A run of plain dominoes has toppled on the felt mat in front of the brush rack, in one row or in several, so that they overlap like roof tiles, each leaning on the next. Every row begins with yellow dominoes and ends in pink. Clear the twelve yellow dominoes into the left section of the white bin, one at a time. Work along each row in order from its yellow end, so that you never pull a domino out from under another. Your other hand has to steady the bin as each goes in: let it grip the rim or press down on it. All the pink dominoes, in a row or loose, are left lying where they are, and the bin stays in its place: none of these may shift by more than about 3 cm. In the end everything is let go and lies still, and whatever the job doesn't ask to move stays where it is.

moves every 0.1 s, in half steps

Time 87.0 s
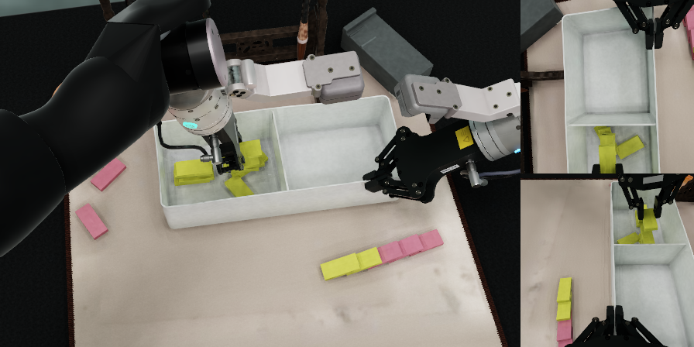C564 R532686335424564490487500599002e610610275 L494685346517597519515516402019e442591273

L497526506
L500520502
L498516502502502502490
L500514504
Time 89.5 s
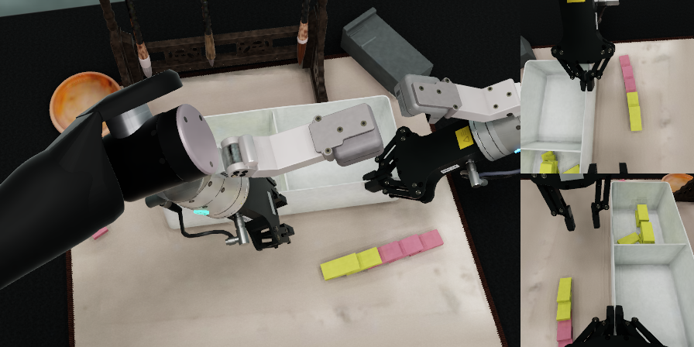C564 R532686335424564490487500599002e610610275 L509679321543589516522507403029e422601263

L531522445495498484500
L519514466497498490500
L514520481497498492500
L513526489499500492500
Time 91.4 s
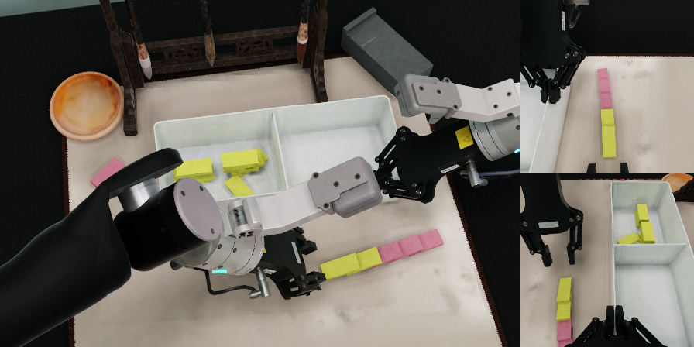C564 R532686335424564490487500599002e610610275 L518692313556582515525501403033e421613259

L524526502498502500505
L518522504
L514520503
L512518501
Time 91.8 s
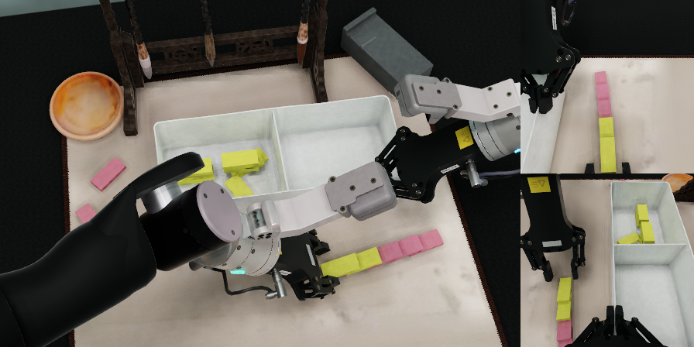C564 R532686335424564490487500599002e610610275 L522696314556582514524500403036e426615260

L510514501
L508514501
L508514501
L508514503
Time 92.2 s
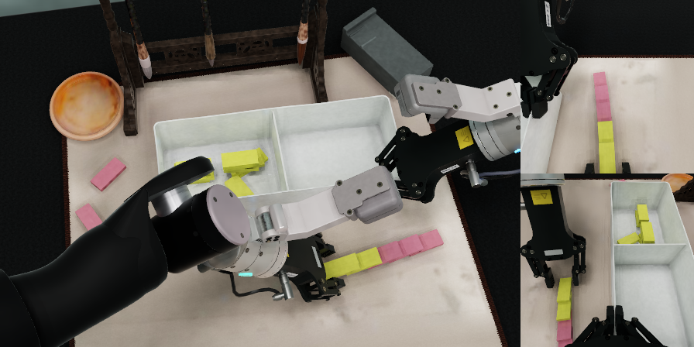C564 R532686335424564490487500599002e610610275 L524699314556582514524500403036e428616261

L508510503
L504506500
hold
hold
hold
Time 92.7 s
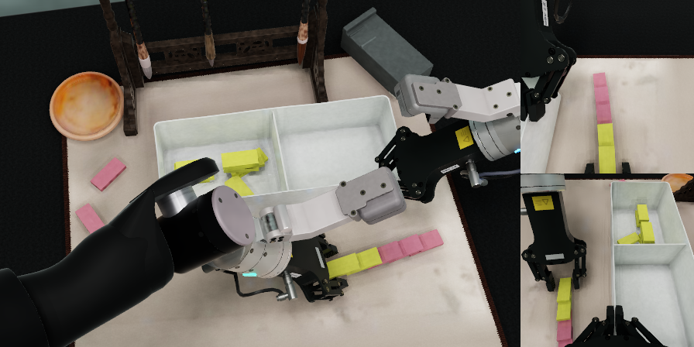C564 R532686335424564490487500599002e610610275 L525700315556582514524500403036e429617261

L500500500500500500474
L500500500500500500474
L500500500500500500483
L500500500500500500491
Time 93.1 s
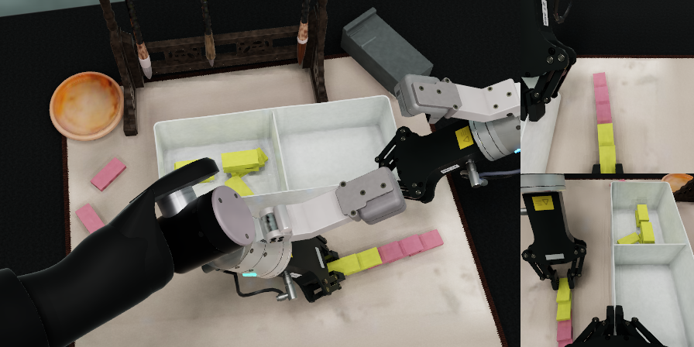C564 R532686335424564490487500599002e610610275 L525700315556582514524500403019e429617261

L500500500500500500491
L500500500500500500491
L500476500
L500452500502502502490
L487416515503502508490
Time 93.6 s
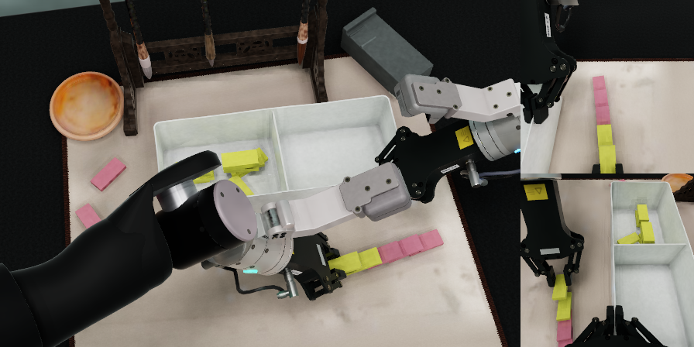C564 R532686335424564490487500599002e610610275 L524696314555583513524500403019e428615261

L472398524505502516490
L460416539507502517490
L454444542505502514490
L442464543505502514490
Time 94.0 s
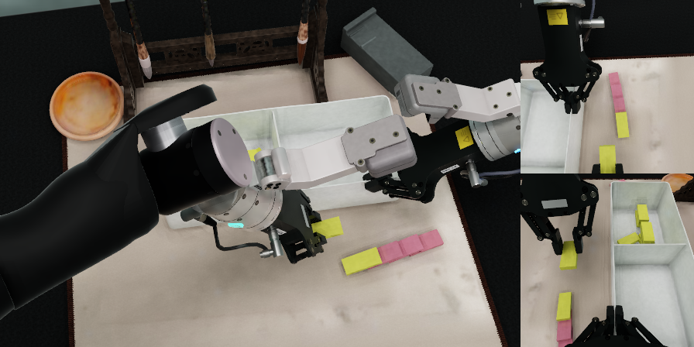C564 R532686335424564490487500599002e610610275 L516680320545588514521505402019e426603265

L461476531503500510490
L459486533503500510490
L449490536501502512490
L438486547503500514490
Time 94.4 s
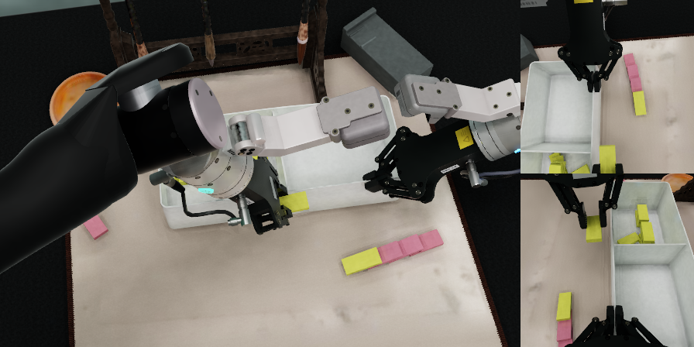C564 R532686335424564490487500599002e610610275 L506678327537592515520508402019e426597267

L461488533503500508490
L461494531503502508490
L449500538503502512490
L437498549503500514490
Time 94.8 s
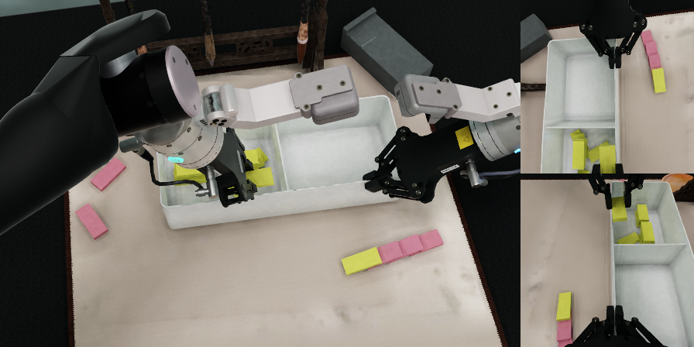C564 R532686335424564490487500599002e610610275 L498677333531593517518511402019e426593268

L461496531501500510490
L461504531503500510490
L453514534503502512490
L444516539503500512490
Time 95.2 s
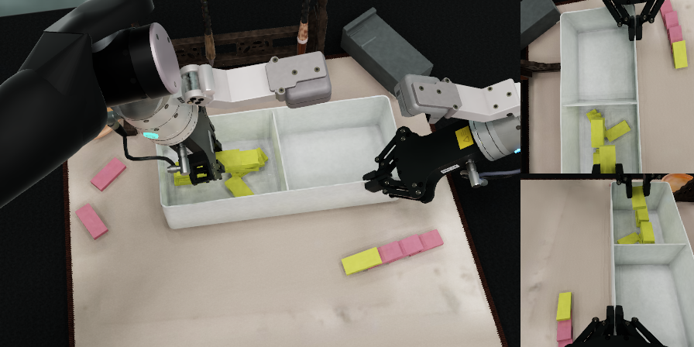C564 R532686335424564490487500599002e610610275 L489679340524595518516514402019e429591269

L461510529501500508490
L479520516501500506490
L489530509501500506490
L492534503
